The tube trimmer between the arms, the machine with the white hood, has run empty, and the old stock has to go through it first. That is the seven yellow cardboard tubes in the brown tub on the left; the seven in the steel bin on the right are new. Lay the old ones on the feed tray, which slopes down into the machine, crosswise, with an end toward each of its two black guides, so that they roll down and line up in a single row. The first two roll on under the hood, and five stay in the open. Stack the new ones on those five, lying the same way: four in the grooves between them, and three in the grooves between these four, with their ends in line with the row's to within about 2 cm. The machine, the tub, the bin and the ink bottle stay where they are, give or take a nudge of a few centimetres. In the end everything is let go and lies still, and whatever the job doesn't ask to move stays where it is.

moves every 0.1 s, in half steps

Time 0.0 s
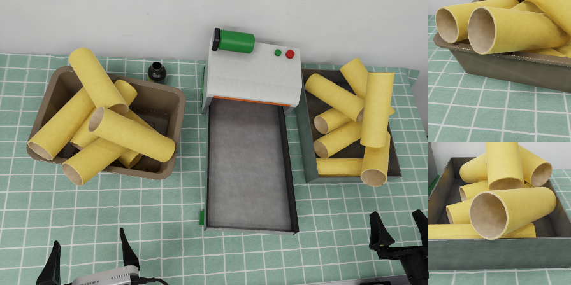C570 R621648265497528596600498504100 L466647254479533592598506520100

L506490502493498486475
L512480505486496473475
L515470511480494461486
L517466515478492457500
L519468519476490457500
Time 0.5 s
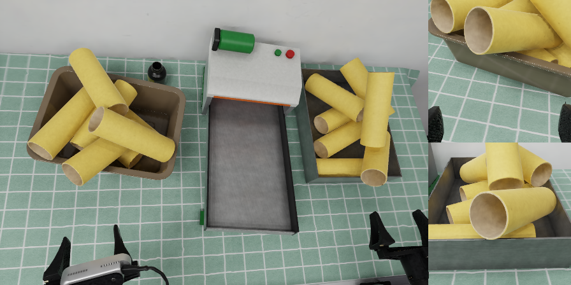C570 R621648265497528596600498504100 L468642255482546587597491524076

L519470523476486457500
L518474529474484458500
L520476535474482460500
L522478541474478462500
L519478545472472468500
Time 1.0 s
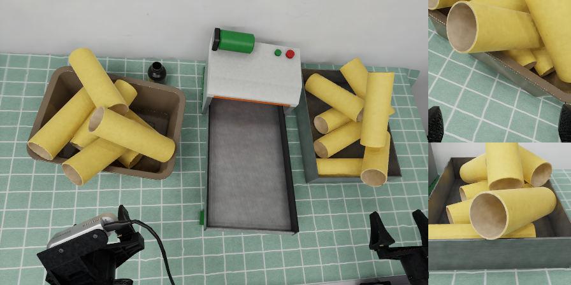C570 R621648265497528596600498504100 L472637262489565576587470538076

L519482553474468472500
L521486557473466474500
L525492562475464479500
L530496566475462481500
L536504570477460485500
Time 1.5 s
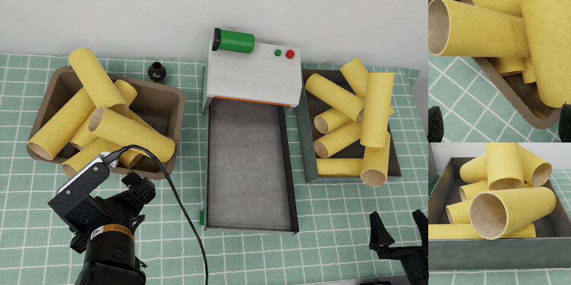C570 R621648265497528596600498504100 L477634274486579560569465563076

L540510572479458487500
L527510548486470493500
L528514544488470497500
L530516544490472499500
L533518546490472499500
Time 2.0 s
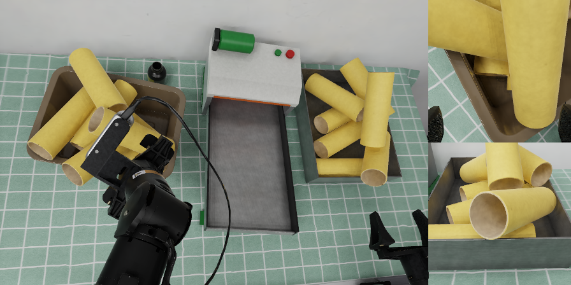C570 R621648265497528596600498504100 L484637286478586547552469580076

L530518540494474502500
L526516530496478502500
L521514523498482504500
L517512519498486504500
L513510515498490504500
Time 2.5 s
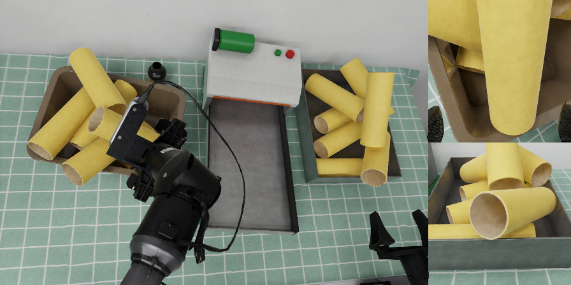C570 R621648265497528596600498504100 L490640292473587542541470586076

L511510513498492504500
L509510511498492504500
L509508511498492504500
L509508511498492504500
L508506506498494504500
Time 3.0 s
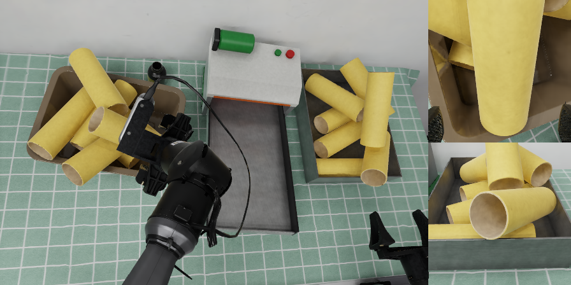C570 R621648265497528596600498504100 L492642294470587540536471589076

L504504504
hold
hold
hold
hold
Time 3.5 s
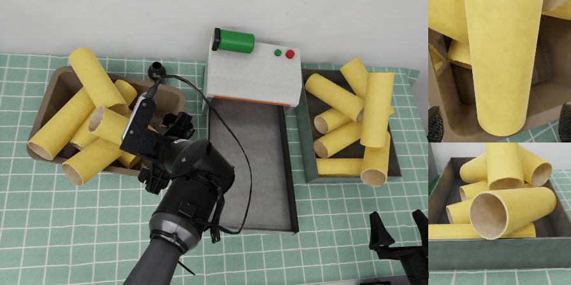C570 R621648265497528596600498504100 L492642295469587540535472589076

hold
hold
hold
hold
hold
L477512513
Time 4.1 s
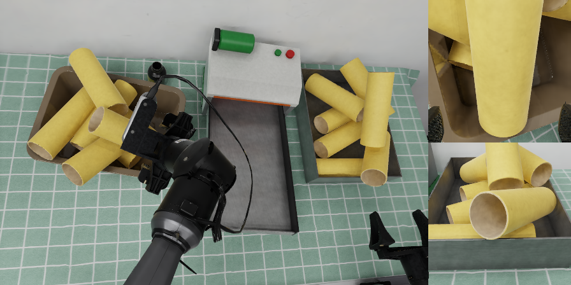C570 R621648265497528596600498504100 L492642295468586539536473589076

L452526527502500502500
L450538533
L456550532
L473546524
L481542519
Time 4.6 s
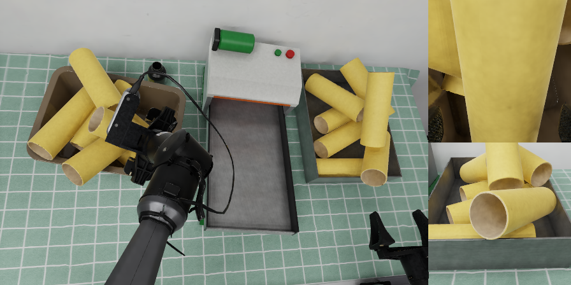C570 R621648265497528596600498504100 L485649300467586539535473590076

L487532513
L489526509
L490520507
L490518505
L492516504
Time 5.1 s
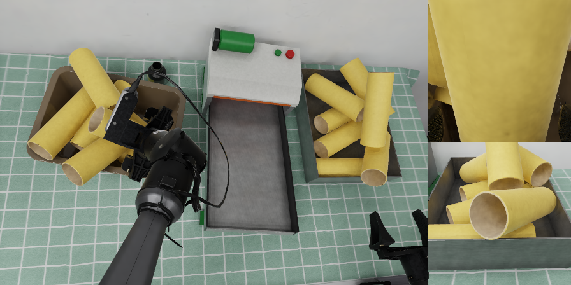C570 R621648265497528596600498504100 L484653302467586540536473589076

L492514502
L494512500500500500467
L494508500500500500467
L494508498500500500480
L494508498498500500490
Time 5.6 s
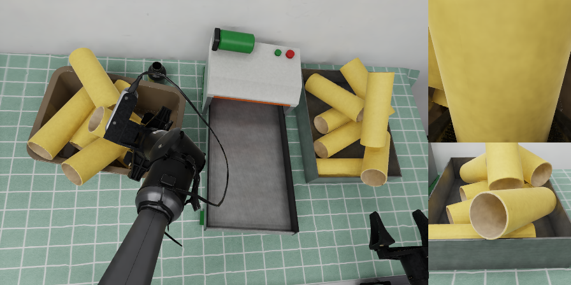C570 R621648265497528596600498504100 L483653303467586540536473589053

L494508498498500500490
L494506498498500500490
L496488498
L496470496498498498490
L506442496498498492490
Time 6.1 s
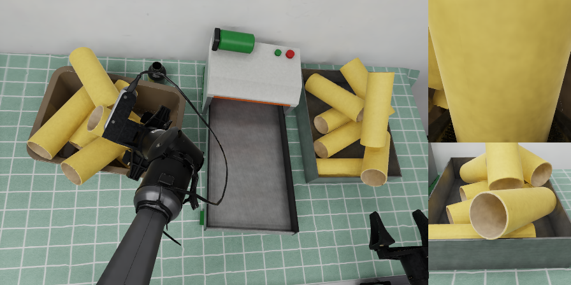C570 R621648265497528596600498504100 L483653303467586539536473589053

L516416497499496484490
L546408503497496476490
L568414502496496470490
L586440501496496468490
L596462499494496470490
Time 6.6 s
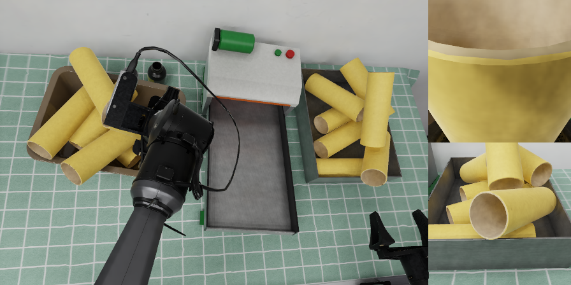C570 R621648265497528596600498504100 L491639303479591536528470591053

L600478500494498472490
L602490502494496470490
L602494500494496470490
L602498502494496470490
L602502502492496469490
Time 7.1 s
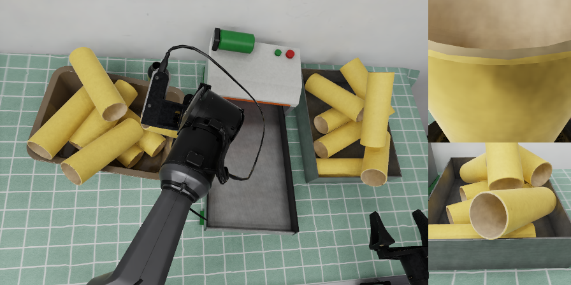C570 R621648265497528596600498504100 L510639304495595531520471594053

L604504502490496469490
L602506500490496469490
L602508498488496469490
L602512498486496469490
L602512500486496471490
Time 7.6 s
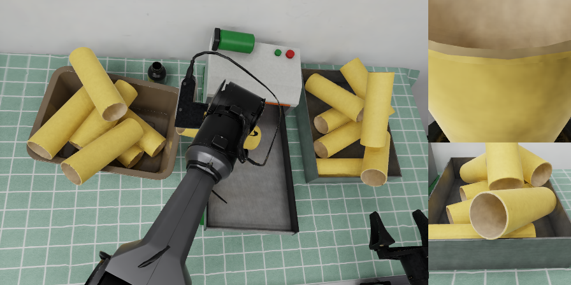C570 R621648265497528596600498504100 L527644305511597523511476596053

L598514500486496473490
L590514499485496475490
L578510498487496479490
L566506496489498481490
L550498495493500486490
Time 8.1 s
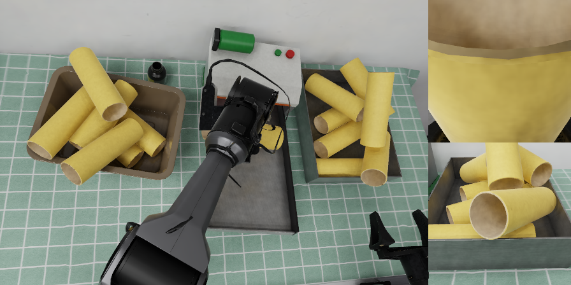C570 R621648265497528596600498504100 L541650306522596514505484599053

L542496494495500488490
L538496496496500492490
L536496496498500492490
L534496496498502492490
L532494496498502492490
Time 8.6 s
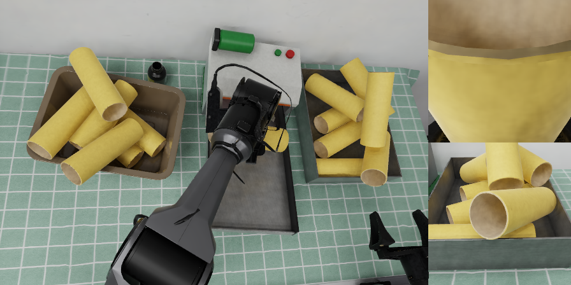C570 R621648265497528596600498504100 L544653306524596511504487599053

L534494500498500492490
L534494500500500492490
L530490498500500492490
L526486497500502492490
L524482499502502492490
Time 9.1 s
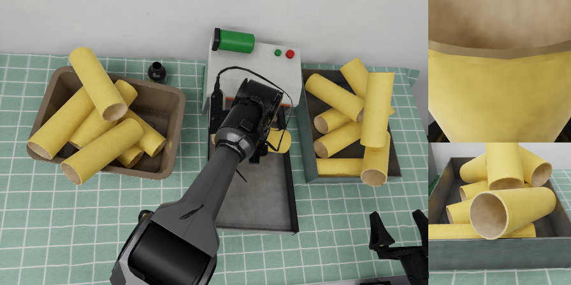C570 R621648265497528596600498504100 L546655306525596510503489599053

L522482499502502494490
L520482499502502494490
L520482499502502494490
L514484497
L508490496
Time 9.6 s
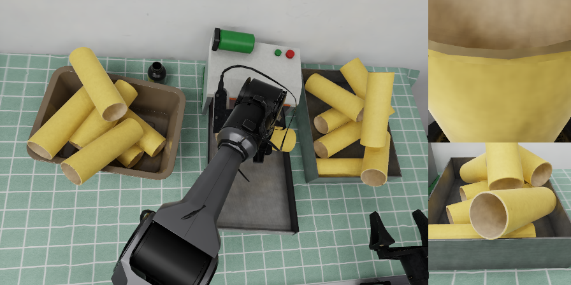C570 R621648265497528596600498504100 L549654306528596510503488599053

L504494498
L502494498
L500496498
hold
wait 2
L496516502503504486490
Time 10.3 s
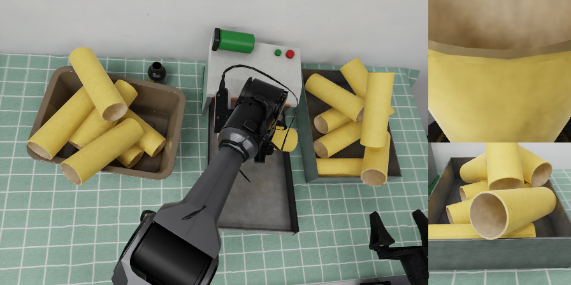C570 R621648265497528596600498504100 L549653306529595510504488599053

L492534504503508474490
L493544510506510466490
L493544518508508468490
L495534518509504478490
L497524514507502488490
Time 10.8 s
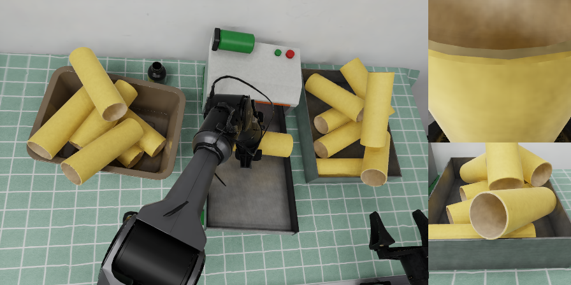C570 R621648265497528596600498504100 L549661305546588509507486599053

L495518512506500496490
L493518512
L491516510502498500514
L493514510502498500514
L492514508500498500510
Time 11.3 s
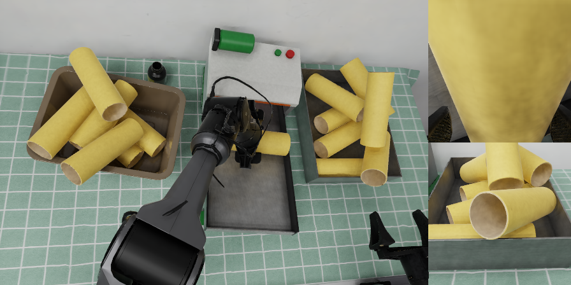C570 R621648265497528596600498504100 L550661306548587511507484598065

L492514508
L490514507
L490514507
L486496503
L484476495
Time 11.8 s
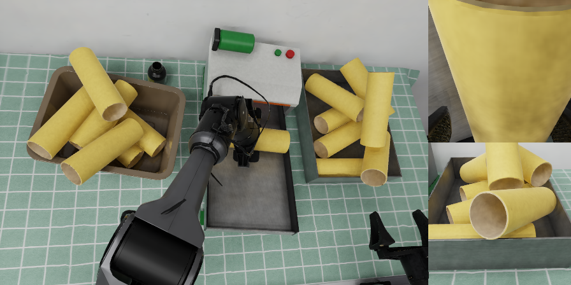C570 R621648265497528596600498504100 L549661307548587511506484598066

L477442489502500502500
L467412484506502502500
L447392485515510511509
L434384492525518519509
L416390503531522526505
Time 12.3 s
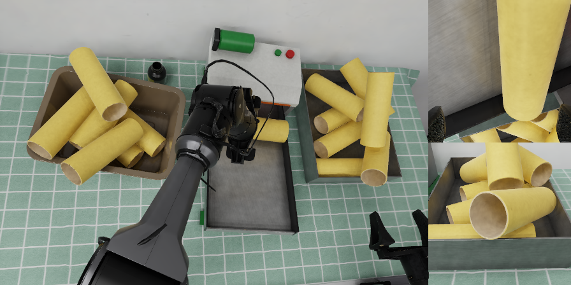C570 R621648265497528596600498504100 L541644306544588517512476596074

L403400508534524528500
L403422514532524528500
L407440519528522528500
L419454517525518523500
L419462519523518523500
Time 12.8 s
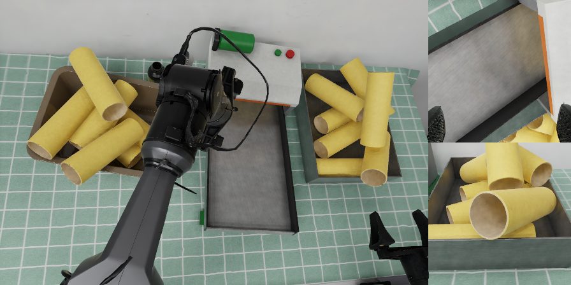C570 R621648265497528596600498504100 L523632309533590528530462587074

L415464521523518525500
L419468521523518525500
L415472523520518527500
L412476525520518527500
L414480525518516527500
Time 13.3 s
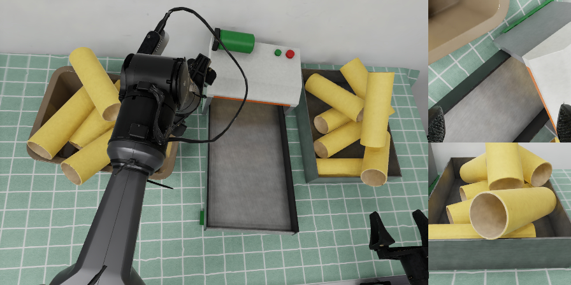C570 R621648265497528596600498504100 L507629314523590536546457578074

L414482525516516529500
L412484529514516531500
L414486531514516531500
L410494531510518531500
L410502531506518532500
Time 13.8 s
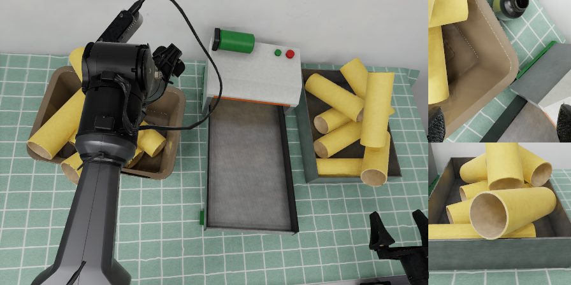C570 R621648265497528596600498504100 L490627319511590541562461568074

L410504531504518532500
L410508529502518532500
L408510527502518532500
L412510525500518530500
L437506520501514522500
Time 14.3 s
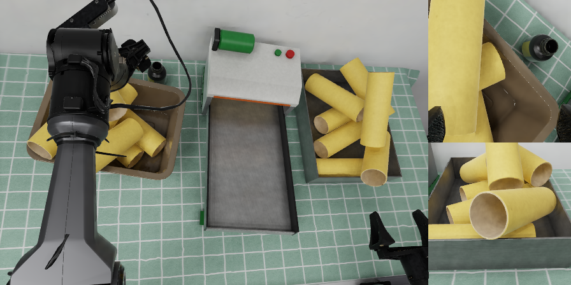C570 R621648265497528596600498504100 L473630324499591541575473560074

L447504519501510518500
L453502515501508514500
L455502515501506512500
L457500514501506512500
L465500514501504510500
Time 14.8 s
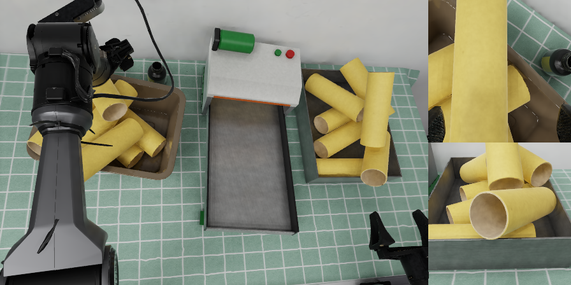C570 R621648265497528596600498504100 L465633326496591540580479556074

L469498512501504510500
L473496510502502508500
L475496511502502508500
L475496509502502508500
L475498509502504508500
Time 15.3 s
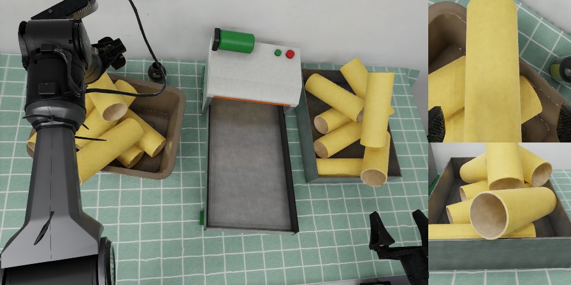C570 R621648265497528596600498504100 L461634328494591540582482555074

L480496507502502506500
L486494507
L490490507
L492490506
L492490506
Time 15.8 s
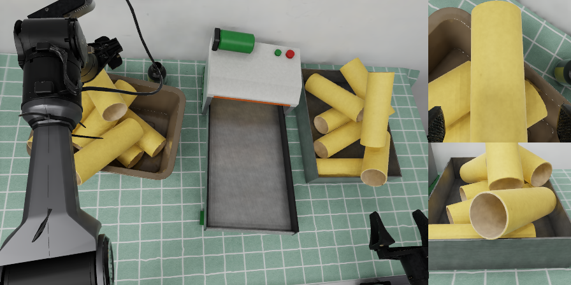C570 R621648265497528596600498504100 L460634328493591540582482554074

L494494504
L496496502
hold
hold
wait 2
L513524489494500500500
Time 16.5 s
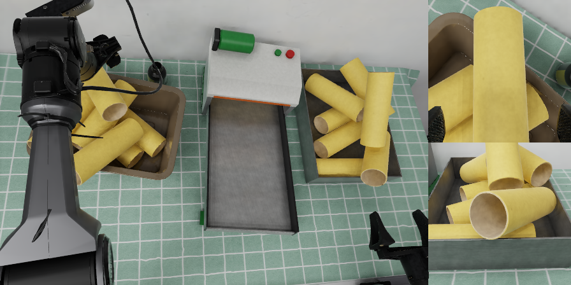C570 R621648265497528596600498504100 L459633328492591541582483554074

L527550478488500499500
L529552476486500499500
L529554482488500497500
L525552491492500498500
L516554501
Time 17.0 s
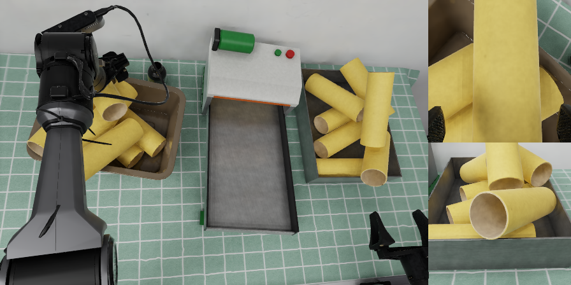C570 R621648265497528596600498504100 L462643325492594534582487555074

L512552507
L510544507
L508534506
L508526504
L508522502
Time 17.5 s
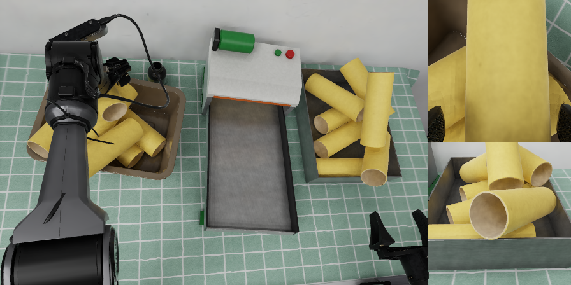C570 R621648265497528596600498504100 L462649327492594534582487555074

L510518501
L508516498
L510514497498500500469
L510512497498500500469
L510510497498500500481
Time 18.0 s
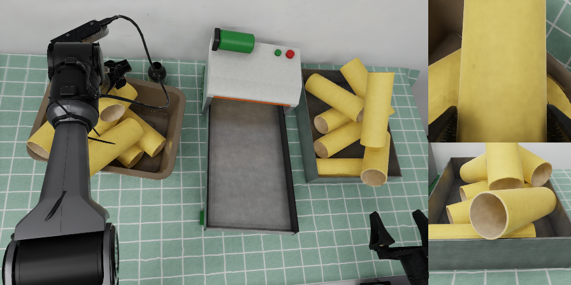C570 R621648265497528596600498504100 L462650328492594534582488555054

L508510494498500498489
L508510494498500498489
L508510494498500498489
L508490494500502500490
L506470494502502500490
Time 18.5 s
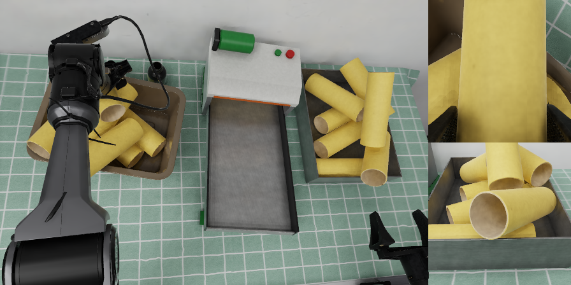C570 R621648265497528596600498504100 L462650328492594534583487555054

L512446493502516500490
L519422491504528502490
L531412492506542504490
L541414492508548504490
L553430489508552504490
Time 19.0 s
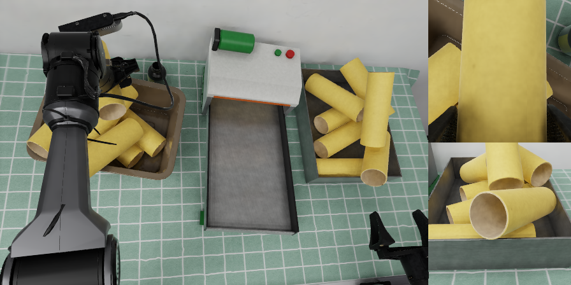C570 R621648265497528596600498504100 L467641326497594535593490536054

L561440485508552502490
L565450484508552502490
L567456482508552502490
L569466480508554502490
L571474478506554502490
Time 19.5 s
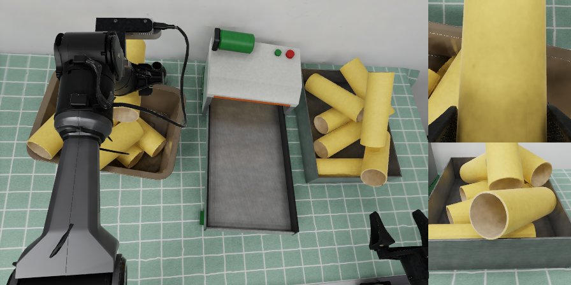C570 R621648265497528596600498504100 L480635323507592537600492502054

L571478478506554500490
L571480478506552500490
L571482478506552500490
L571484476506552500490
L571488476506554500490
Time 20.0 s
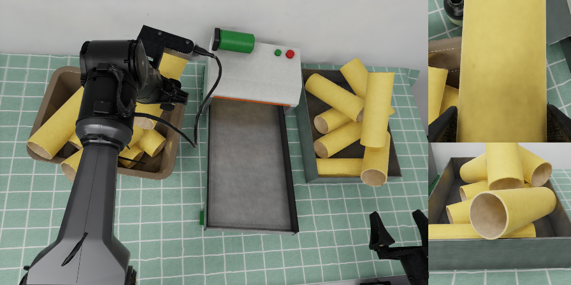C570 R621648265497528596600498504100 L494635319519592535594493467054

L571490476506554498490
L571492476508552498490
L571492476508552496490
L569494478508552496490
L569494480508552496490
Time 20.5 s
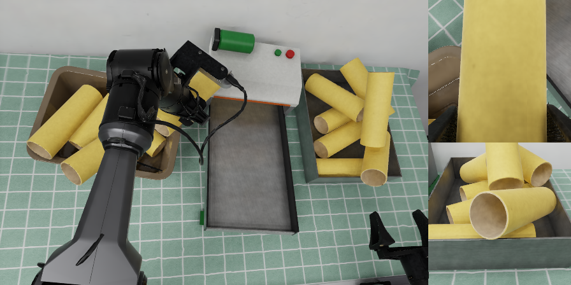C570 R621648265497528596600498504100 L507636315530591529577495436054

L569500480508552496490
L571506478506554496490
L571512478506554496490
L569514478506554496490
L569514480506552494490
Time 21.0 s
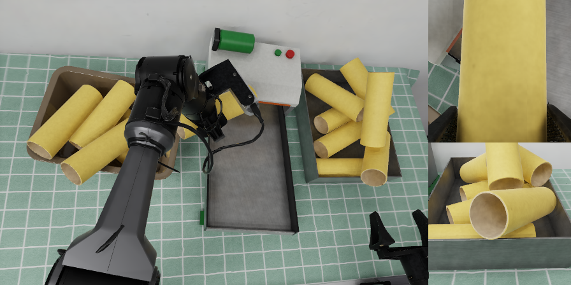C570 R621648265497528596600498504100 L521640312539590521549498413054

L569514480508552494490
L569516480508552492490
L569516482508552492490
L563520486509550490490
L557518489509546490490
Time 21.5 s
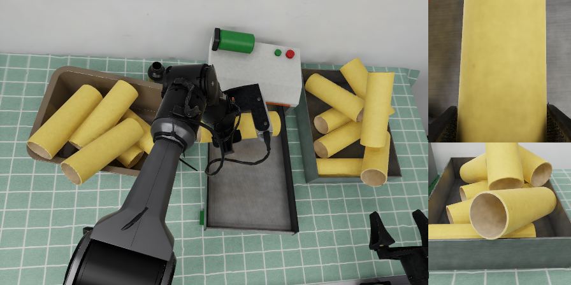C570 R621648265497528596600498504100 L533647308546588509517501401054

L546510493508536492490
L536506498506526492490
L528504502504518494490
L522504503504514494490
L518500503504510494490
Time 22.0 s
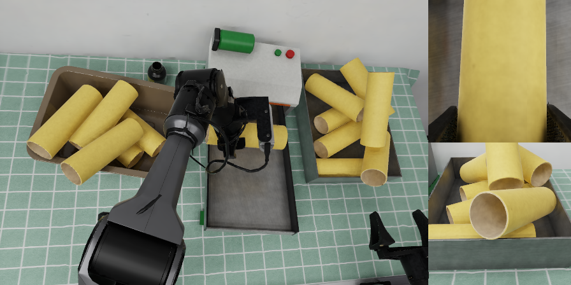C570 R621648265497528596600498504100 L538652306548588503502502400054

L518498503504510494490
L518498503502508494490
L516500503502508494490
L516500505502508494490
L514492507504506494490
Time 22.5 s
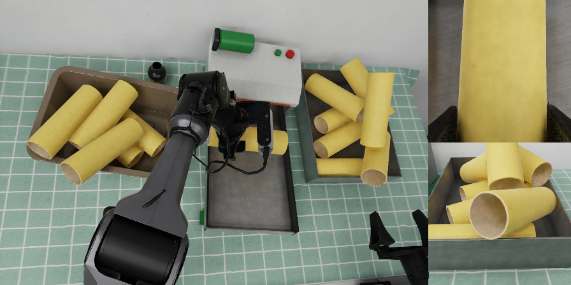C570 R621648265497528596600498504100 L540656306548588500497502400054

L512486507504502494490
L512482507504502494490
L510484507502502494490
L510484507502502494490
L508482506502500494490
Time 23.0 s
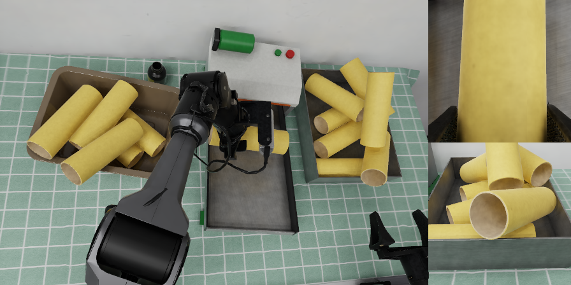C570 R621648265497528596600498504100 L541655307549587500496503400054

L506484504
L504490502
L500492502
L500494502
L500494502
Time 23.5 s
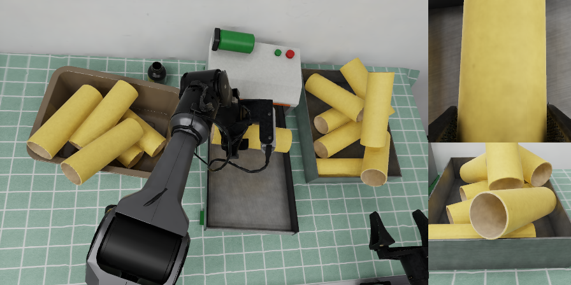C570 R621648265497528596600498504100 L541654307551586501496503400054

L500496500
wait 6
L504516498
L510530499500496500490
L508538500
L506544500498494500490
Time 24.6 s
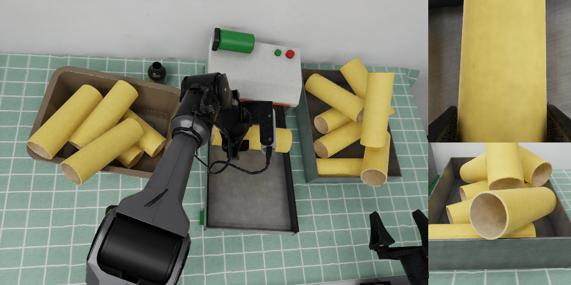C570 R621648265497528596600498504100 L542656307551586502498504400054

L504540502
L502538502
L502534500
L502532498
L500526498498500502514
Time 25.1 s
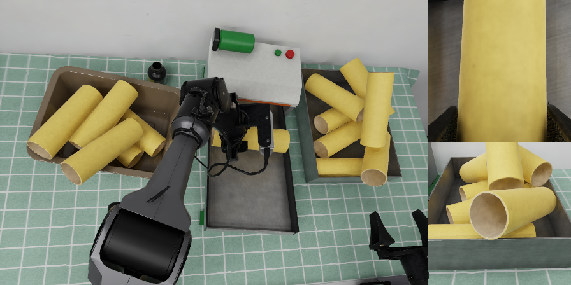C570 R621648265497528596600498504100 L542660308551586503499504400055

L500522496498500502513
L500520496498500502510
L500520496
L500518496
L500518494
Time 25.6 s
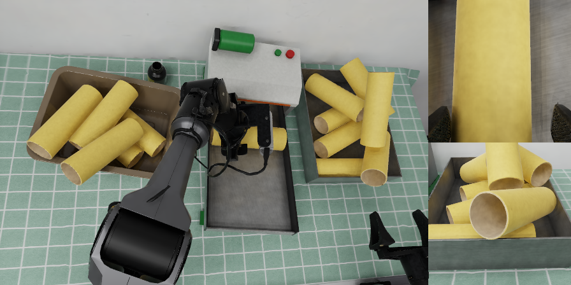C570 R621648265497528596600498504100 L542660308551586504499505400066

L494498494
L490476493
L472442492500498500500
L457412490502494502500
L423400484506482508509
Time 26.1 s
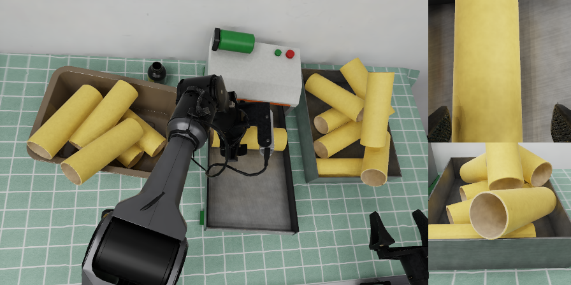C570 R621648265497528596600498504100 L540653306551586504500504400068

L397404478505468516509
L389428474503464518505
L393454472501466518500
L399468474499470516500
L427480482499478512500
